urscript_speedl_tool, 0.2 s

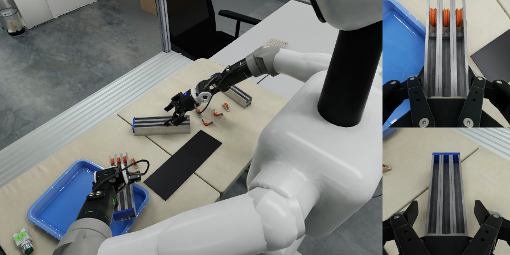R -110 807 773, -76 65 -5, -6 0 100, 83. L -236 784 452, -11 89 44, 97 0 26, 64. Camera 881, 0 75 66, 100 0 0

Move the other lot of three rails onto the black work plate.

speedl(in_tool([0.000, 0.000, 0.000, 0.00, 0.00, 0.00]), a=5) # right
rq_move(18) # right
speedl(in_tool([-0.025, -0.067, -0.012, 0.14, -0.03, -0.31]), a=5) # left
rq_move(188) # left
